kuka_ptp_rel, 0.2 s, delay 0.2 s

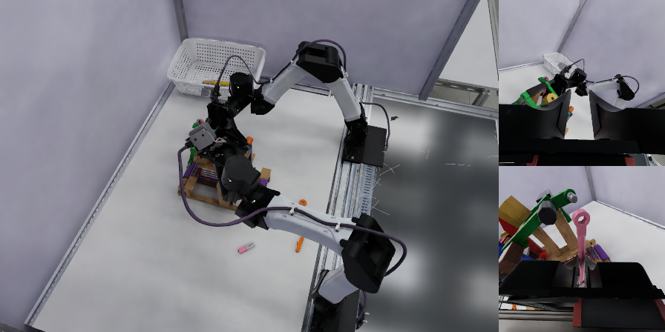R joints 12 120 66 52 -56 18, 460 -58 152, 37 93 0, 87 -35 -34, 10. L joints -16 80 63 30 42 -43, 355 63 382, 50 -85 17, -76 -33 56, 34. Camera 126 621 1074, 16 -55 -82, -96 -28 -1

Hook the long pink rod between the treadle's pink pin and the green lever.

R: PTP_REL {A1 0.00, A2 -0.16, A3 0.06, A4 -0.46, A5 -0.07, A6 -0.23}
R: GRIP(0.0)
L: GRIP(34.1)
